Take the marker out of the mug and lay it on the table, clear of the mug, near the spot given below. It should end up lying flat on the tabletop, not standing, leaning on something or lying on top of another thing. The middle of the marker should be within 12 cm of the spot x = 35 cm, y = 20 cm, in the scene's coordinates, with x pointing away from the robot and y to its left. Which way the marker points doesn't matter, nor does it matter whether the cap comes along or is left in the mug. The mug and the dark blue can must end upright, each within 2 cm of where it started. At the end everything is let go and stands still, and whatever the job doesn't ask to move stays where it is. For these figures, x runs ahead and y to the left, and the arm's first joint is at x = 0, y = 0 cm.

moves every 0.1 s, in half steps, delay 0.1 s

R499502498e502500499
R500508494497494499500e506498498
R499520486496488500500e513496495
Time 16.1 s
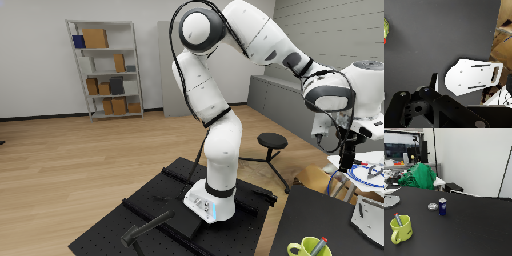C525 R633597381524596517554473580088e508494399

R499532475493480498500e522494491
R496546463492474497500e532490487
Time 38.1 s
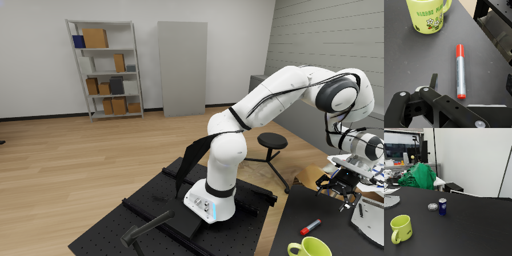C525 R641655389432564464453500588088e599531392

R504504499
R506504498
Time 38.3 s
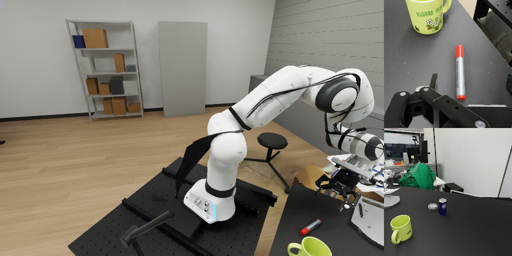C525 R640655389432564464453500588088e599531393

R506504498
R506504498
R506504498
R506504500
R504504500
R505504502
R505504502
R504504500
R504504500
R504504500
R504504500
R503504501
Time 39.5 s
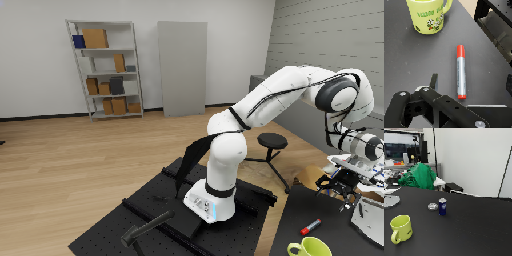C525 R641655389432564464453500588088e599531393

R502504499
hold
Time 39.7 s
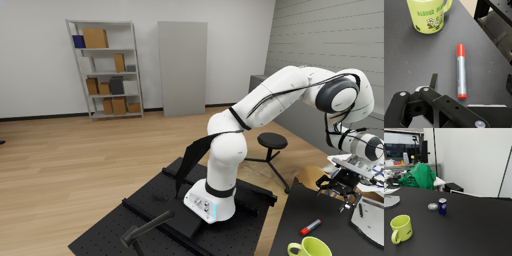C525 R641655389432564464453500588088e600532393

hold
hold
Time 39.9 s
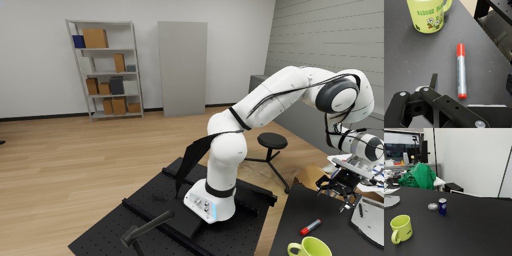C525 R641656389432564464453500588088e600532393

hold
hold
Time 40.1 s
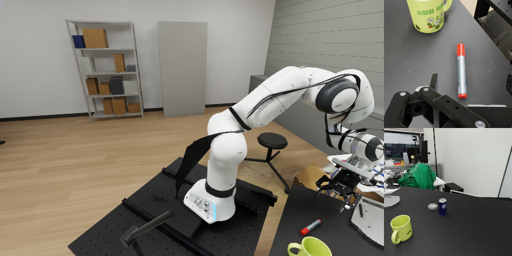C525 R641656389432564464453500588088e600532393

hold
hold
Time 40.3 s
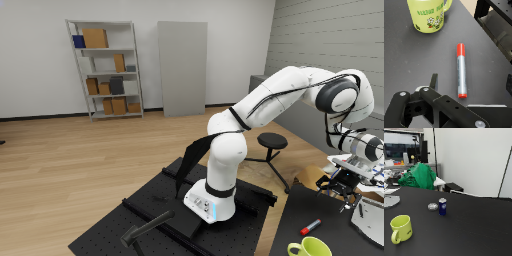C525 R641656389432564464453500588088e600532393

hold
hold
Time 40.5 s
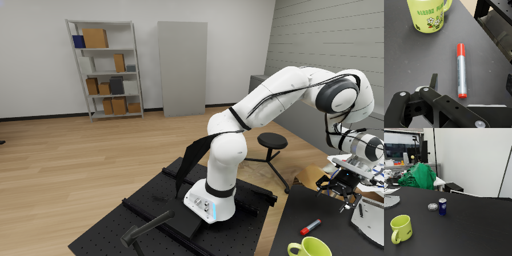C525 R641656389432564464453500588088e600532393

hold
hold
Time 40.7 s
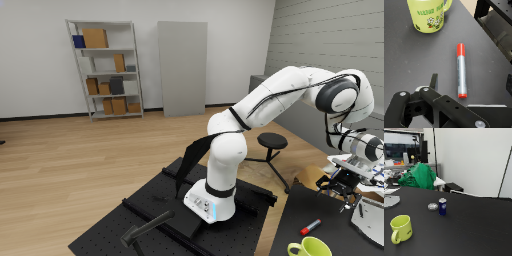C525 R641656389432564464453500588088e600532393

hold
hold
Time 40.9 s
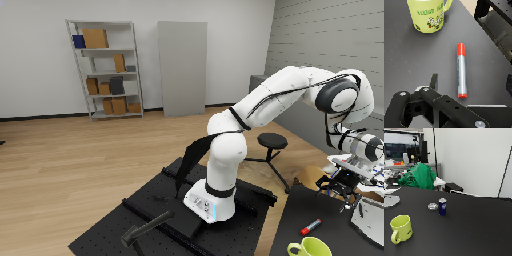C525 R641656389432564464453500588088e600532393

hold
hold
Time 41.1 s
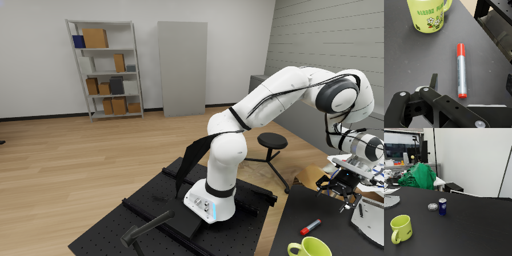C525 R641656389432564464453500588088e600532393

done
